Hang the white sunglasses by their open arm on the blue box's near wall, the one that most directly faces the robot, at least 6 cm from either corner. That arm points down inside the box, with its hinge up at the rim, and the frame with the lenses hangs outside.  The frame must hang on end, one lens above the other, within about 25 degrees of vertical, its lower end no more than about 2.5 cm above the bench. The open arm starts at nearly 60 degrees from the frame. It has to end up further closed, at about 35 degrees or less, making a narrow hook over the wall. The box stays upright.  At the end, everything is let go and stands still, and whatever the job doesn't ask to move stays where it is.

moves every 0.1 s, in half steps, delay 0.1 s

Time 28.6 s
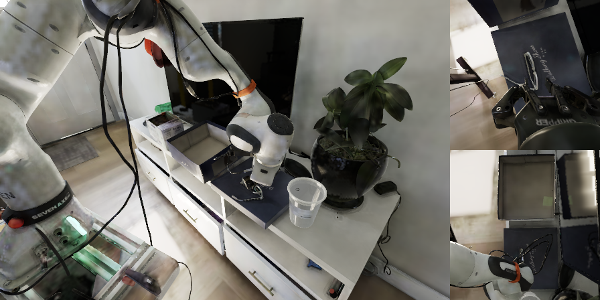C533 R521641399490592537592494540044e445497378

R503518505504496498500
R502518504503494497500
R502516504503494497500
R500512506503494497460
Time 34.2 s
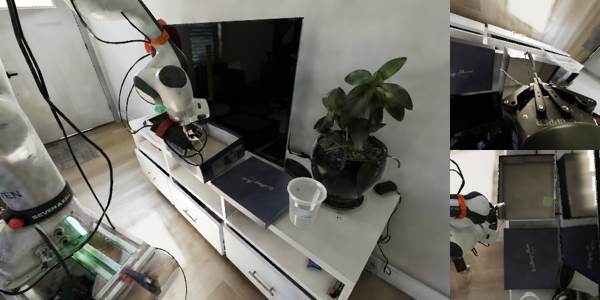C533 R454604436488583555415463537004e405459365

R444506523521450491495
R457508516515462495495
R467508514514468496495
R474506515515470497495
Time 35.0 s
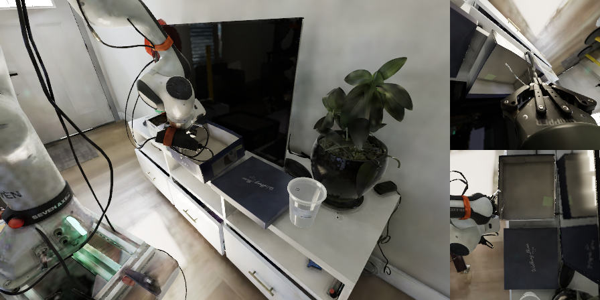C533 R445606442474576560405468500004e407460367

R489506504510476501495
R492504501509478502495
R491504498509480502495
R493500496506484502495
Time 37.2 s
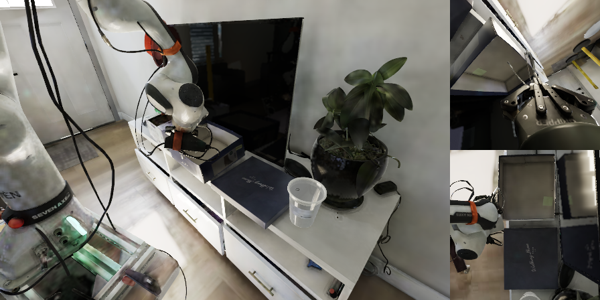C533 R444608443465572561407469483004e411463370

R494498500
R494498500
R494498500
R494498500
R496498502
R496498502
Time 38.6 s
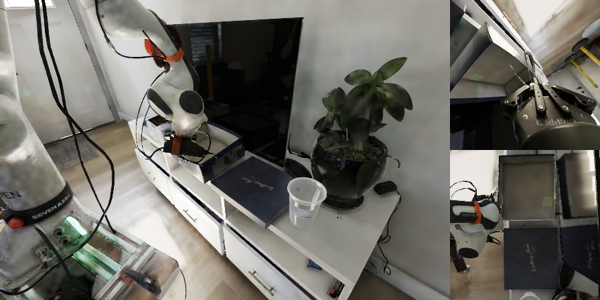C533 R441614443463571560407466484004e414466373

R499578507
R501560508501502493495
R502554507501500493495
R502546507501500493495
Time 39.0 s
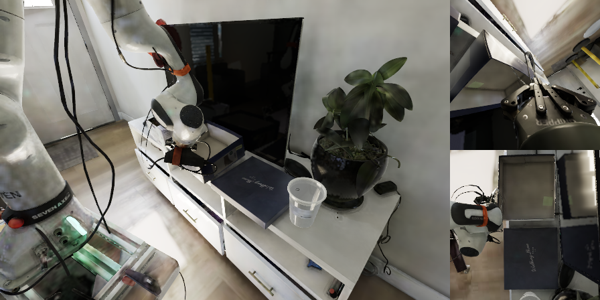C533 R440623442463571560407465484004e419471379

R502540507501500493495
R503538505501502493495
R503534505501502493495
R503532505501502493495
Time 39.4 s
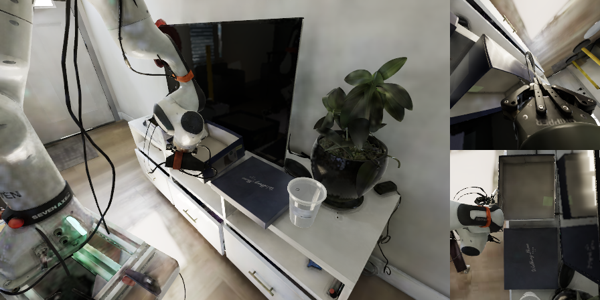C533 R439628442463571560407466484004e422474381

R503526505501502493495
R503526505501500493495
R502526504501500493495
R503522505501502493495
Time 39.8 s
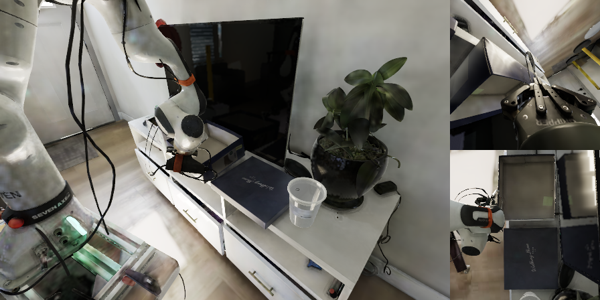C533 R439631442463571560407466484004e423476383

R503520505502502494495
R503518505502502494495
R503516505502502494495
R503512505502502494495
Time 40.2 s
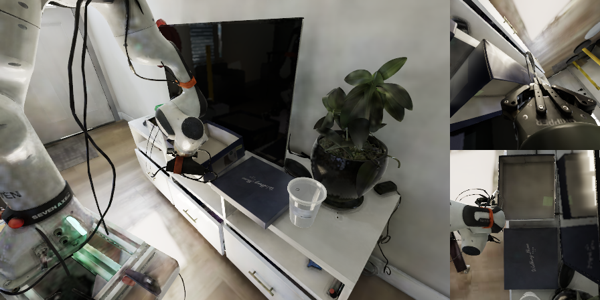C533 R439632442463571560407466484004e424477384

R503510505502500494495
R503508505502500494495
R503508505502500494495
R502508504502502494495
R502508504502502494495
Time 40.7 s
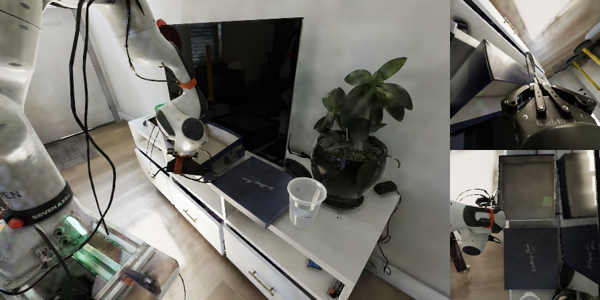C533 R439633442464571560407466484004e424478384

R500508503
R502506501
R503506503
R504506501
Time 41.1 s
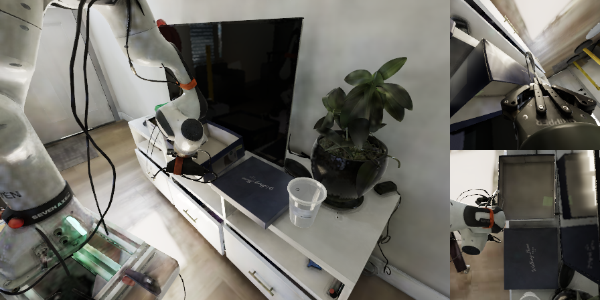C533 R439633442464571561407466484004e424478384

R504504501
R504506501
R504506501
R504506501
R504506501
R504504501
R503504500
R503504500
R504504498
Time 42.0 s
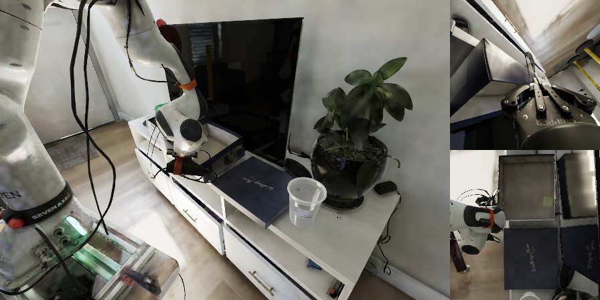C533 R439633443465571561407467484004e424478384

R504502498
R504502498
R504502498
R504502498
R504502498
R504502498
hold
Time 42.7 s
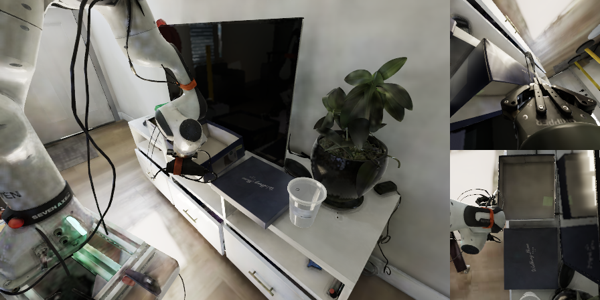C533 R439634443465571561407468484004e424478384

hold
hold
hold
hold
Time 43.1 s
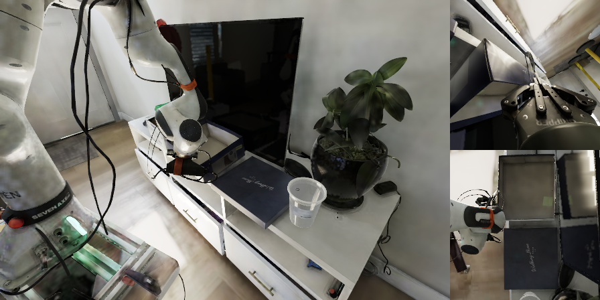C533 R439634443466571561406468485004e424478384

R500500500498500499514
R500500500498500499513
R500500500500500500512
hold
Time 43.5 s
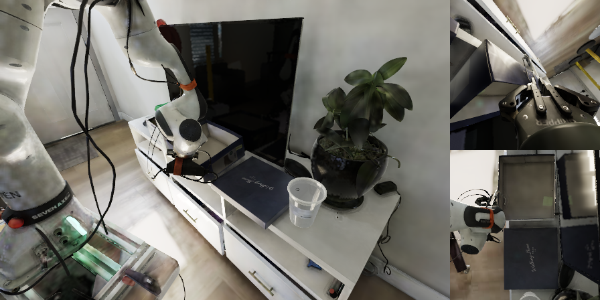C533 R440634442466572561406469485016e424478384

hold
hold
hold
hold
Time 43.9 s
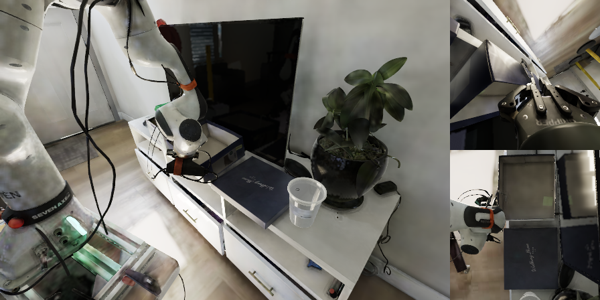C533 R440634442466572561406469485018e425478384

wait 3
R502490494
R505480488
R509460474
R513440461
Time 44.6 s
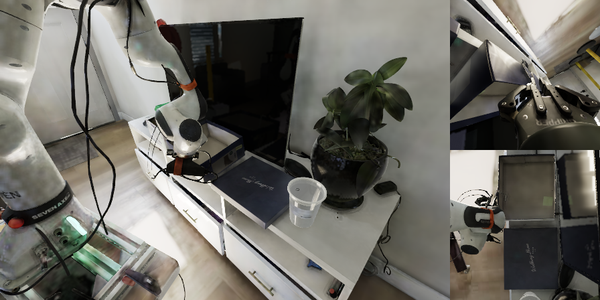C533 R440634442466572561406469485018e424478383

R509412450499498502512
R504388443500500503512
R489376446499500504540
R478374449500500506540
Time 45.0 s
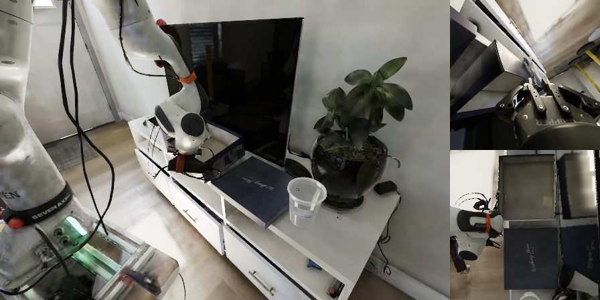C533 R444626438467572561406470484030e422473378

R471402460500500506540
R471434470500502506540
R473460477498502506537
R477478480496500507528
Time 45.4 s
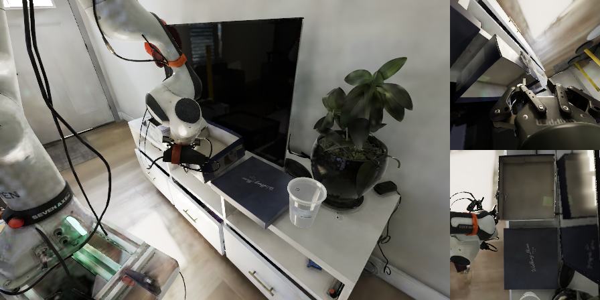C533 R443615434468572562406471484063e415465370

R482486484496500507519
R483486486498500506509
R485486487498500506500
R485486487498500506500
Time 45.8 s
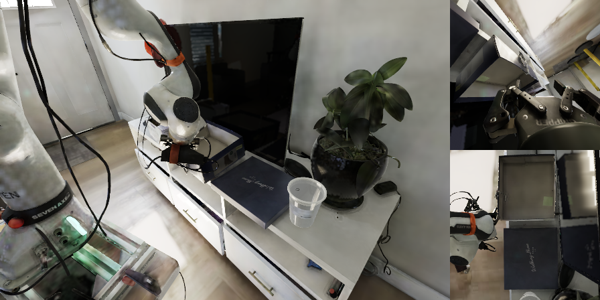C533 R443614434467572562406471484086e414464369

R486486488498500506500
R486486488498500506500
R486486488498500506500
R486486488498500506500
R486486488498500506500
R489486488
R492486491
R494490495
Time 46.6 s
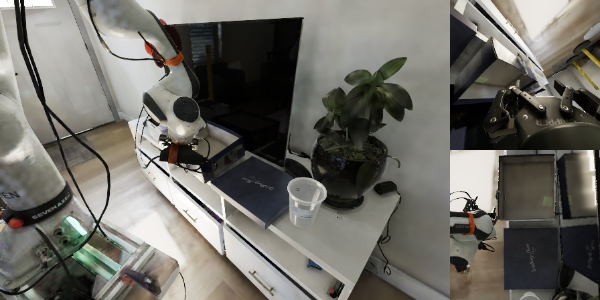C533 R441614432466572561406469484086e413463369

R496492499
R496496499
R497496500
hold
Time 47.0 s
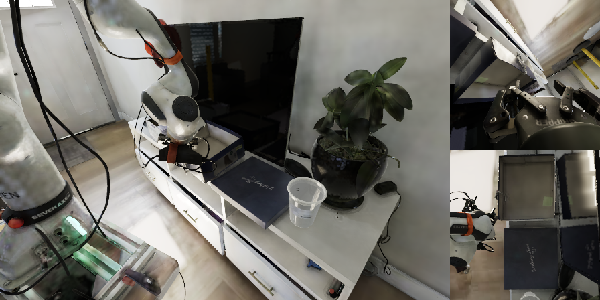C533 R441613432466571561406468485086e413463368

hold
hold
hold
hold
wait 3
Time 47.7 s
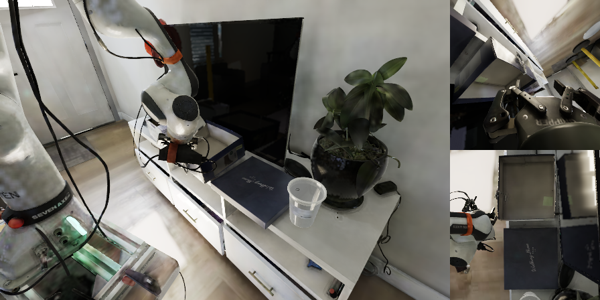C533 R441612432466571561406468485086e412462368

hold
hold
hold
hold
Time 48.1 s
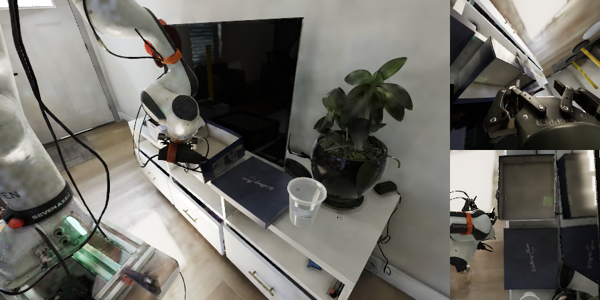C533 R441612432465571561407468484086e412462368

hold
hold
hold
hold
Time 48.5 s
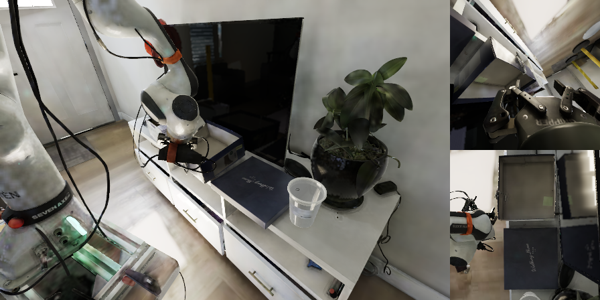C533 R441612432465571561407468484086e412462368

done
